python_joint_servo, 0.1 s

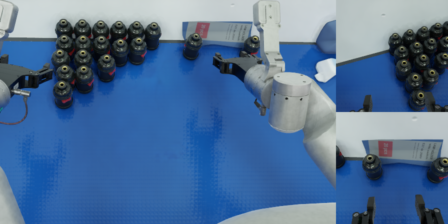R joints 16 18 -36 -105 56 44 -51, 521 -84 135, 79 8 -61, 10 -100 -1, 52. L joints 1 10 -25 -115 22 53 -58, 463 333 177, 78 -20 -59, -24 -97 2, 71. Camera -1 203 857, 47 -17 -87, -8 -99 15
right.servo_j([0.281, 0.318, -0.622, -1.833, 0.973, 0.773, -0.897])
right.gripper.move(0.052)
left.servo_j([0.020, 0.168, -0.433, -2.006, 0.392, 0.933, -1.020])
left.gripper.move(0.071)

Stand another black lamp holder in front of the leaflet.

finish()
